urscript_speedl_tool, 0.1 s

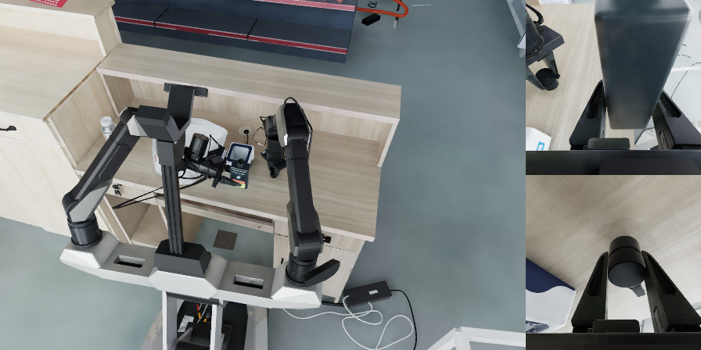R 41 1073 922, 1 100 1, 61 0 -79, 30. L -85 973 801, 93 28 -23, -23 -1 -97, 36. Camera 1112, 0 77 64, 100 0 0

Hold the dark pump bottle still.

speedl(in_tool([0.004, -0.002, 0.029, 0.02, 0.02, 0.03]), a=5) # right
rq_move(255) # right
speedl(in_tool([0.000, 0.000, 0.000, 0.00, 0.00, 0.00]), a=5) # left
rq_move(255) # left
